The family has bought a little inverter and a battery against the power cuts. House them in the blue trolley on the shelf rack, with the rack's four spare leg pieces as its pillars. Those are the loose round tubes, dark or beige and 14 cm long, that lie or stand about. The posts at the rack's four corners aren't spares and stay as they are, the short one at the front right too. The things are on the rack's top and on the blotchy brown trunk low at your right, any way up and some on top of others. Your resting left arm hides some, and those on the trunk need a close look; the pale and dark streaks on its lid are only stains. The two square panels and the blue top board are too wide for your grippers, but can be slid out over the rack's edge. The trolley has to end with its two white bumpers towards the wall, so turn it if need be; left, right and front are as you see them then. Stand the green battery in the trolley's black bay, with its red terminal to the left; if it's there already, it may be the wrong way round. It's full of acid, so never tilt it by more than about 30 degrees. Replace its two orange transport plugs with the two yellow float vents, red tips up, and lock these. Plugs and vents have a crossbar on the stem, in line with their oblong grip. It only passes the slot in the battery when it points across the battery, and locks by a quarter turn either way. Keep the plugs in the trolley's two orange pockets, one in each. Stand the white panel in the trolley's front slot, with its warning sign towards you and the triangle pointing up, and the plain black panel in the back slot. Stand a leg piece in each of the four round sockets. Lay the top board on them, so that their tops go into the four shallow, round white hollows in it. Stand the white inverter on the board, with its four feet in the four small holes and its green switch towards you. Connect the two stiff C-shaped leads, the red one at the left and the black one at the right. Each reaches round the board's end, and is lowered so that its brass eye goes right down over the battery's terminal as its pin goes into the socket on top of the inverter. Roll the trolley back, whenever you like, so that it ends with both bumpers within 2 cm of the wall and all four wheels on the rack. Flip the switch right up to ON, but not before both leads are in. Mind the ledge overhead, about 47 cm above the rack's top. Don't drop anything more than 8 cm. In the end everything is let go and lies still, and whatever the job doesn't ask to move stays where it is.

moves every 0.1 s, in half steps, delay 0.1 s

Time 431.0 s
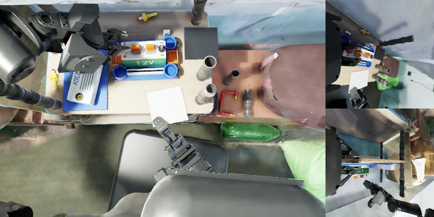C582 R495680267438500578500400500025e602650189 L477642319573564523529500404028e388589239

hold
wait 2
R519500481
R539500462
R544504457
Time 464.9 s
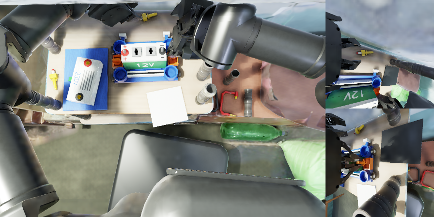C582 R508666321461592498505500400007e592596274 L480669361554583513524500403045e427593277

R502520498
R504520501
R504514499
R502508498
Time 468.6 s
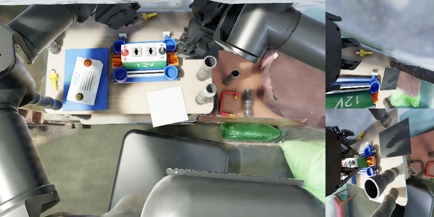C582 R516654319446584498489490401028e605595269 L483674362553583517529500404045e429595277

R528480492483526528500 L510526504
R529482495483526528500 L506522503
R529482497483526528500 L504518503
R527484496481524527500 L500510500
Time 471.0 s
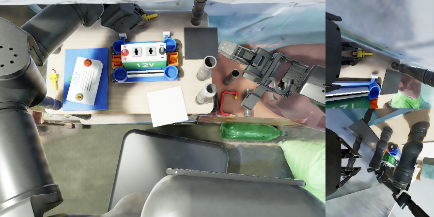C582 R546649319416506554480404479028e635617222 L485679362553583517530500405025e432598278

R530580491480528521500
R530596491480530521500
R532610491483530519500
R524600490485524516500
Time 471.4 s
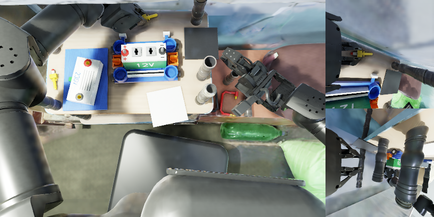C582 R553664319429500571492401492028e633623216 L485679362553583517530500405025e432598278

R518584491488518512500
R515560494492514509500
R513552496493512505500
R509538495493508503500
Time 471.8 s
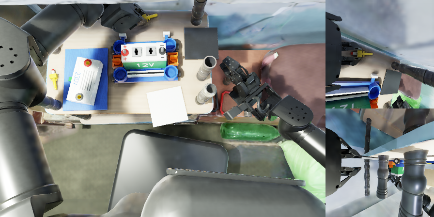C582 R556677319437499578499400498028e629630214 L485679362553583517530500405025e432598278

R505530495495504503500
R503518496
R501512496
R499504496
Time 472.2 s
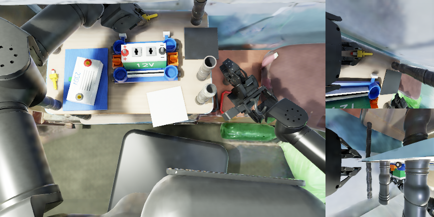C582 R557680319439499579500400499028e627631213 L485679362553583517530500405025e432598278

R499504496
R500504498
hold
hold
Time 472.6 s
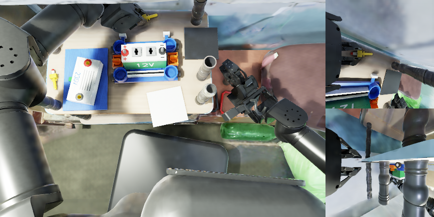C582 R557680318439500579500400500028e627631213 L485679362553583517530500405025e431597278

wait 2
L500474500504502503490
L498448500508504503490
L498448500521512508490
L497468495531520511490
L500482488531522511490
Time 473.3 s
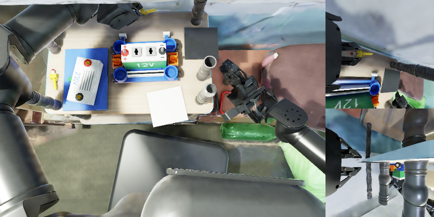C582 R557680318439500579500400500028e627631213 L483671362550583524523514404025e425593276

L502480488531522511490
L504478490530522513490
L504478490530522513490
L504478490533522512490
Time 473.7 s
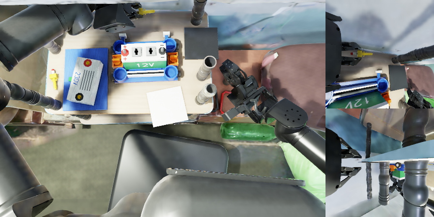C582 R557680318439500579500400500028e627631213 L482667361546581535507537407025e417589272

L504476490533522512490
L506476489531522511490
L510474489531524511490
L508474489530524513490
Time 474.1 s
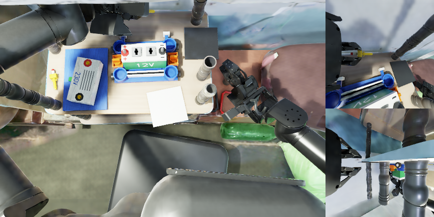C582 R557680318439500579500400500028e627631213 L482662360546576546489557418025e411587268

L508474489531522511490
L512472490531522511490
L512472488531522511490
L516470489531524511490
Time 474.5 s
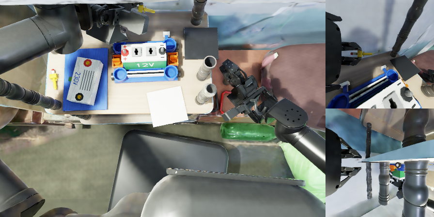C582 R557680318439500579500400500028e627631213 L483656359547568556472572436025e408585265

L514470488531524511490
L516468489531524511490
L518468489529524511490
L518468489529524511490
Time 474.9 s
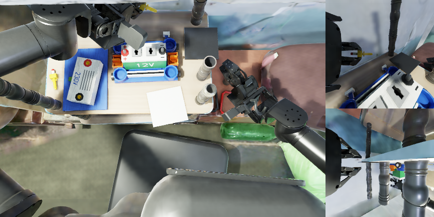C582 R557680318439500579500400500028e627631213 L486650357551560561456580459025e405583262

L516468489531524511490
L517468485531524509490
L519470483529524509490
L517472483529524511490
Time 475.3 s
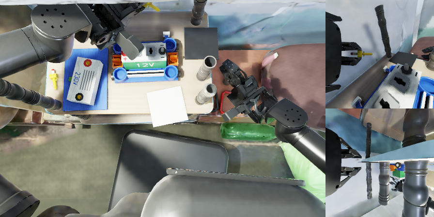C582 R557680318439500579500400500028e627631213 L489644355558550564445582486025e403581260

L515470482529524511490
L514470480529526509490
L512472478529526509490
L511474473527526511490
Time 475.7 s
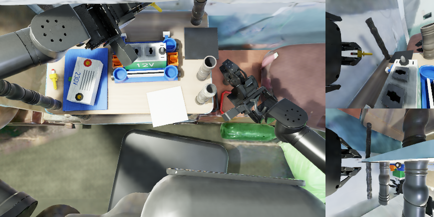C582 R557680318439500579500400500028e627631213 L492638351566541563439578514025e401579258

L511474471527526511490
L509474469527528511490
L508478467527528511490
L506482464526526513490
